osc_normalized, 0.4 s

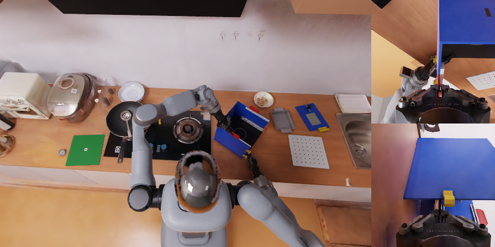R 341 -357 48, 98 21 1, -1 0 100, 4. L 378 -239 209, -50 -58 -64, 76 -65 0, 6. Camera -138 24 1257, 49 1 -87, -2 -100 -2

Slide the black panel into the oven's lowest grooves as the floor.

[0.019, 0.021, -0.001, 0.000, 0.000, 0.000, 1.00, 0.000, 0.000, 0.000, 0.000, 0.000, 0.000, 1.00]
